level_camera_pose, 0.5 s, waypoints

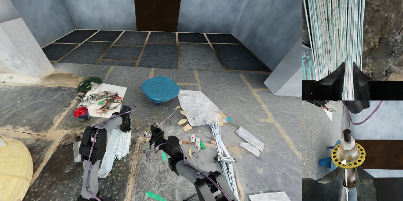R 2 656 406, -74 5 67, -2 -100 5, 17. L -189 850 500, 0 94 33, 100 -2 6, 12. Camera 876, 0 71 70, 100 0 0
R500664352426505567498400505017 L453712375500594533600498506012

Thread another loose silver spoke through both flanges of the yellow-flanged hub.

R500664352426505567498400505000 L453715375500595532600498506012
